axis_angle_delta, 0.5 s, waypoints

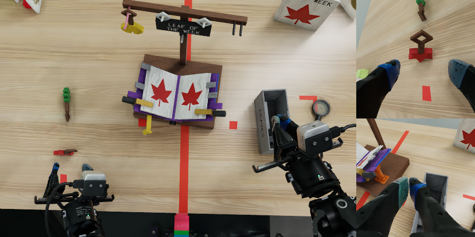R 276 -177 181, 87 32 -38, 32 -95 -7, 0. L 190 244 49, 84 36 -41, 3 -78 -62, 58. Camera 132 7 822, 22 0 -98, 1 -100 0

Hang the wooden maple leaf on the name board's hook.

right rotation: -0.12 0.99 0.06 0.1
left position: 1.0 0.3 -0.2; rotation: 0.51 -0.86 -0.07 0.3; gripper: 3.3
